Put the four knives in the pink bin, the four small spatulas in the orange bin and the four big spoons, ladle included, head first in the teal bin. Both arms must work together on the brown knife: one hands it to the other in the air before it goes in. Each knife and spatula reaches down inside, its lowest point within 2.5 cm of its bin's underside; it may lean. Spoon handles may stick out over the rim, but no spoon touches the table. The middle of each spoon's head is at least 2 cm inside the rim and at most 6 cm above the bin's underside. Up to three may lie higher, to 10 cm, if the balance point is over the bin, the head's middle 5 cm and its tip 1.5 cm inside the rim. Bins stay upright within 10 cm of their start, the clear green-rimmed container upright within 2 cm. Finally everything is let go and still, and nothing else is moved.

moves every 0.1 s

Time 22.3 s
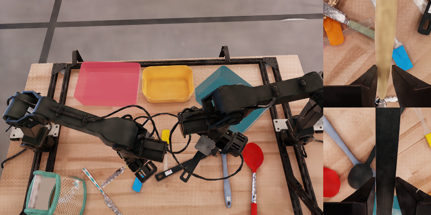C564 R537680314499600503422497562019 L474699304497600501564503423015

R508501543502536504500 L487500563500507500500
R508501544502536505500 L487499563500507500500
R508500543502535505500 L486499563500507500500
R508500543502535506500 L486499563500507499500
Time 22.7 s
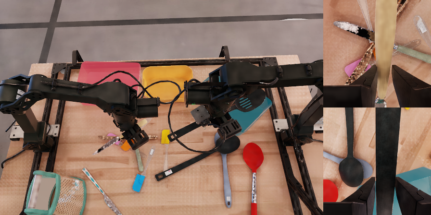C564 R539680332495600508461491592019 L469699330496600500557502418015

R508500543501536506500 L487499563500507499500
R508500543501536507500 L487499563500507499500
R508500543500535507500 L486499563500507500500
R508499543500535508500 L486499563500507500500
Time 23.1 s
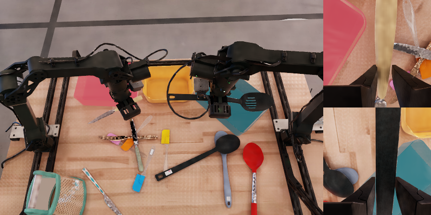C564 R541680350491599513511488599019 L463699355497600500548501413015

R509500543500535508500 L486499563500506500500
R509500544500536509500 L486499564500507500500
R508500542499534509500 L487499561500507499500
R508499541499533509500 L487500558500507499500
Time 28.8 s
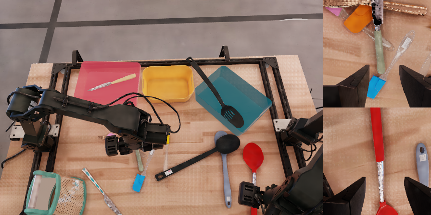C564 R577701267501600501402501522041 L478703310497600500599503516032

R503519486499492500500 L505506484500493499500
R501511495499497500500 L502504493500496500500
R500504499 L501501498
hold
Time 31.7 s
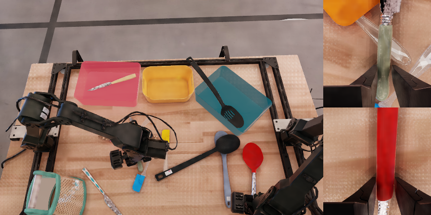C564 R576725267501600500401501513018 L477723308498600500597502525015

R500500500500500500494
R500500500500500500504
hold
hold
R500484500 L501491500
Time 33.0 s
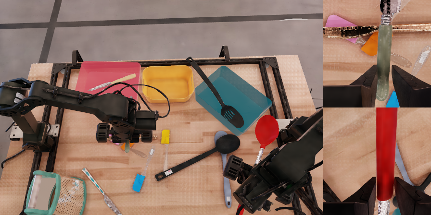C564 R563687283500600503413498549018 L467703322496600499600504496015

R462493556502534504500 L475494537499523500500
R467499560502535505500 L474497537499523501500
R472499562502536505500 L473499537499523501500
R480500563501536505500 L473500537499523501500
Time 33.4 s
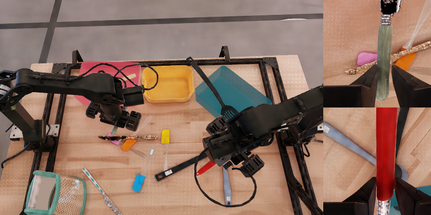C564 R549686307496600507447492585018 L457702337494600498593505465015

R485500564501536505500 L474499537499523500500
R491499566501536506500 L474499538499522500500
R496499568501536507500 L473500538499522501500
R502499569500536507500 L473500537499523501500
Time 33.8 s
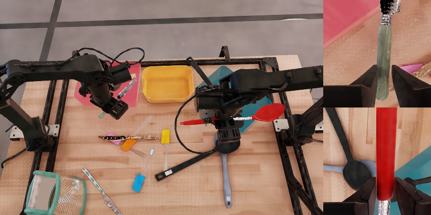C564 R545686334493599511496488599018 L446702352494600498578504437015

R505499570500536507500 L473500537499523501500
R507499569500536508500 L474500536499522500500
R507499569500536508500 L476500535499522500500
R508499568499535508500 L478500531499519501500
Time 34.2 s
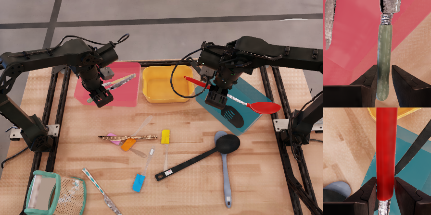C564 R547686362490598516545490589018 L436702366493600498555502417015

R507499566499534509500 L481499528499517501500
R505499557499529508500 L484499523499514500500
R504499549499525507500 L486499520499512500500
R503499537499518505500 L489500515499510501500
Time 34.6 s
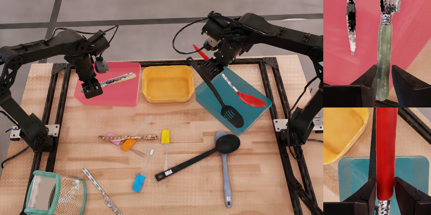C564 R548686385487597519577497564018 L430702375492600497539501408015

R502500528499514504500 L492500512499507500500
R500499514500507503500 L496500506499504500500
R500499504 L498500502
hold
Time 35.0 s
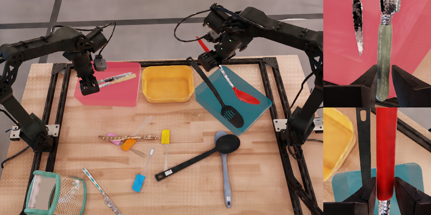C564 R549686390486597520582500557018 L428702377491600497534500406015

hold
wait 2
R500515499 L501512501
R498531498 L502523502
R499538498 L500530501
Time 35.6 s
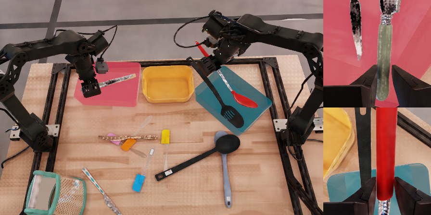C564 R548694390486597520582500557018 L428708378491600497534500406015

R499538499 L500528500501499500500
R500532500 L500524500
R500528500 L500520500
R500519500500500500518 L500514501500499500518
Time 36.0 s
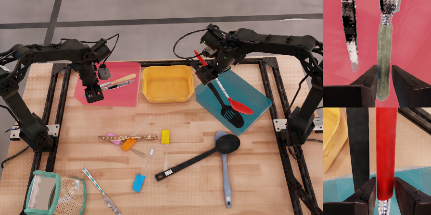C564 R548706389486597520582500557020 L429717377492600497535501406017

R500514501500500500518 L500510500500499500518
R500506501500500500513 L500505500500500500513
R500503500 L499502500
hold
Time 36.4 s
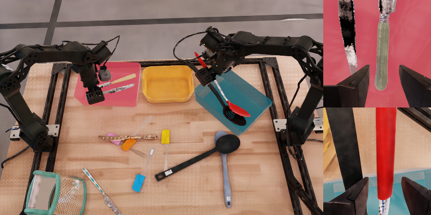C564 R548708389485597520582500557034 L429719377492600497535501406032

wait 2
R500492500 L500485499
R500482499 L500470500501500499500
R494473494500497500500 L502451499503497498500
R488469489500494501500 L504441498504493497500
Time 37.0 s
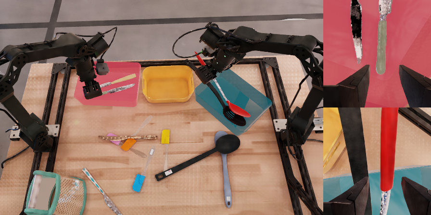C564 R547701388486597519581500559034 L429705378494600500537502407032

R479474478500489502500 L510436494503485496500
R473481470499485503500 L513437489502478496500
R467488465500483503500 L518448486501471495500
R467492465500483504500 L520459484500466495500
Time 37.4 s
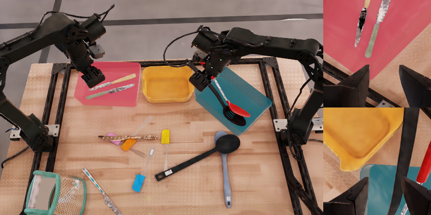C564 R536694375479597515567503574034 L435682373498600502565502424032

R467495465501483504500 L521473484499464496505
R467496466501483504500 L521481484498465497505
R467498465501482504500 L521489483497465498500
R467499465501483504500 L521491484497465497500
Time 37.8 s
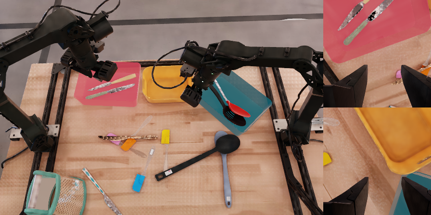C564 R524694361471595510547506588034 L444675367502600500593498464036

R467499465502483505500 L521496484496464498500
R466498465503483505500 L521498484496464498500
R466500465503483505500 L521500483495465499505
R467501465503484506500 L521499483495465499505
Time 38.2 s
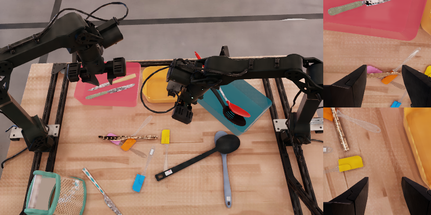C564 R511694346463593505525505597034 L452674360505600496599496513039

R469505466503484506500 L521499484495465499500
R469507467503485505500 L521500483495465499500
R474512472503487504500 L520500484494466500500
R478515478503490504500 L520499485494467500500
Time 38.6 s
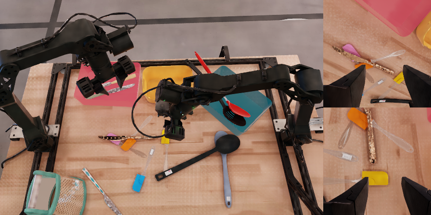C564 R500698334456590500505502600034 L461674354508599493581498558041

R485518485502493503500 L518499487495471500500
R490519490501495502500 L515499488496475500500
R494517494500497501500 L511500491497482500500
R497514498 L508500494498486500500
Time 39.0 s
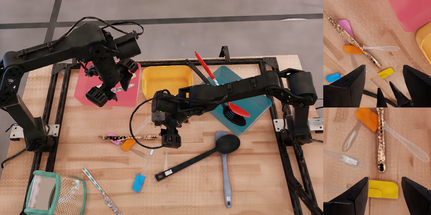C564 R497706330454589499499501600034 L466674349510599491559501581041

R499507499 L504500497499493500500
L502500499
hold
hold
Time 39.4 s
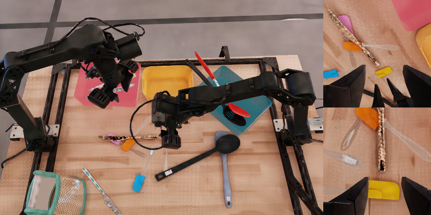C564 R497707330455589499499501600034 L467674349511599491556502583041

R492511500
R483522501500499501500
R481529501
R481529501
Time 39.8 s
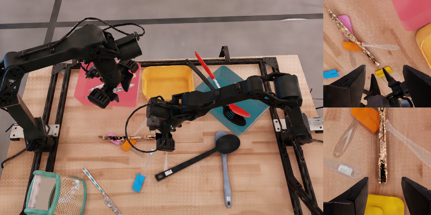C564 R491716330454589498498501600034 L467674349511599491556502583041

R485524500
R487521500
R491514500
R494509500
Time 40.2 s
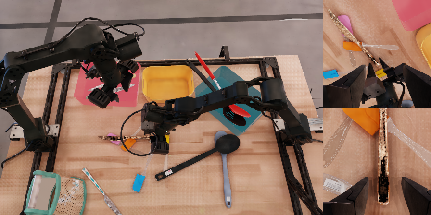C564 R487724330454589498498501600034 L467674349511599491556502583041

R497503500501499500494
R498502499501499500494
R500502500500500500488
R500501500500500500488
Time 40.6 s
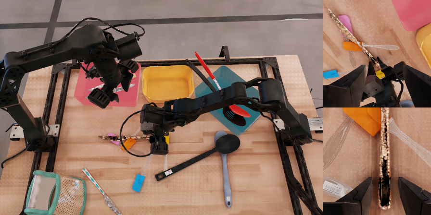C564 R487725330454589498497501600024 L467674349511599491556502583041

R500501500500500500488
R500500501500500500489
R500500500500500500490
R500500500500500500493
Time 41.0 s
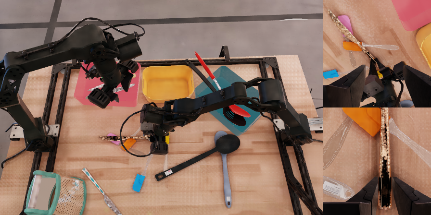C564 R486725330454589498497501600014 L467674349511599491556502583041

R500500500500500500495
R500486501500500500495
R500472500500500500504
R498453500500502500500 L500499500500499500500
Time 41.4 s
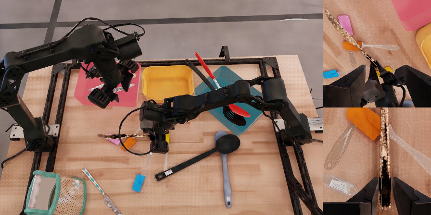C564 R487718330455589498497501600013 L467674349511599491556502583041

R498442501500503500500
R498438503500510499500
R496437505500516499500
R494458508500524499500
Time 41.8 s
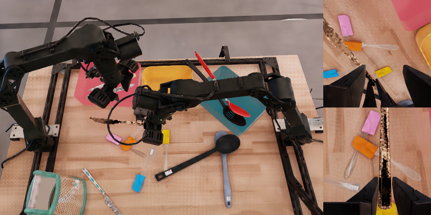C564 R484694332456590506514501599013 L467674349511599491555502583041

R493478510500529499500
R493495510500527500500
R494498509501523501500
R495500506501516502500
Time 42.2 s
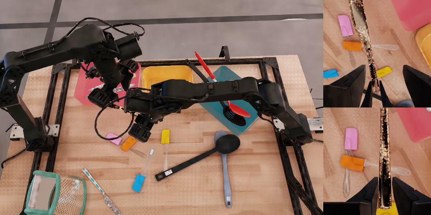C564 R481691336461590522547499588013 L467674349511599491555502583041

R496499505501513502500
R498499502500507501500
hold
hold
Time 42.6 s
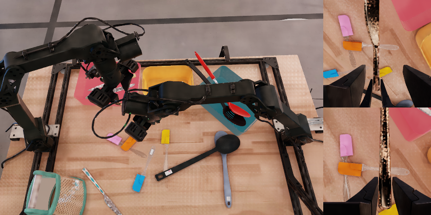C564 R481691337462589525555499584013 L467674349511599491555502583041

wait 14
L500514495499499500500
L499527491
L500532491
L501528494
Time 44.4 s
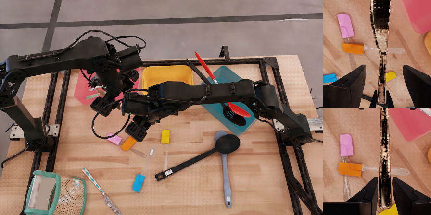C564 R481691336462589525554499584013 L467684346510599490555502584041

L501520497
L502513498
L501506499500499500494
L500503500500499500494
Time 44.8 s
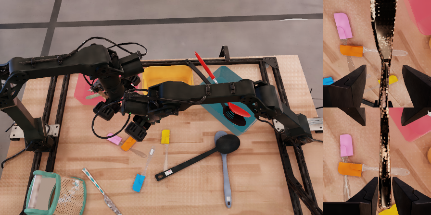C564 R481691336462589525554499584013 L467688345511599490554502584037

L499502500500499500488
L500501500500500500488
L500500500500500500488
L500500500500500500488
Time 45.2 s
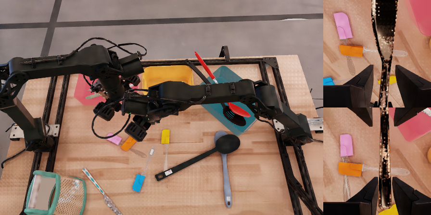C564 R481691336462589525554499584013 L467689345511599490554502584021

L500500500500500500488
L500500500500500500490
L500500500500500500493
hold
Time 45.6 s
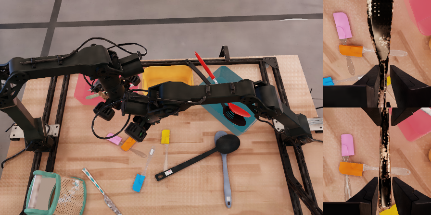C564 R480691336462589525554500584013 L467689345511599491554502584010

hold
hold
R501499501500500500524 L500500501500500500495
R501498500500500500524 L500500500500500500504
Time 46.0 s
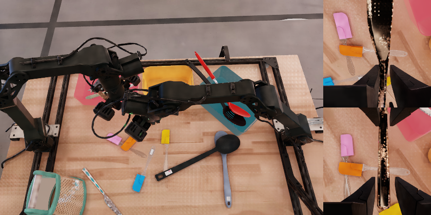C564 R481691337462589525554500584027 L467689345511599491554502584010

R506487496500500500517
R511476491
R528473482501493495500
R541478476502486490500
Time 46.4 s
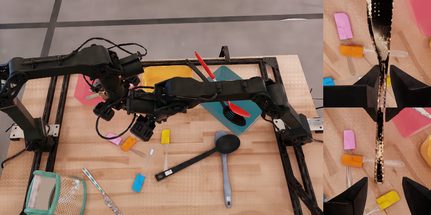C564 R488682332464590524550496587036 L467689345511599490554502584010

R550501473501478485500 L494504516501491500500
R551521474501473482500 L489508531501483499500
R551533474500470481505 L482513549501472498500
R551534474499469481505 L478516558501467496500
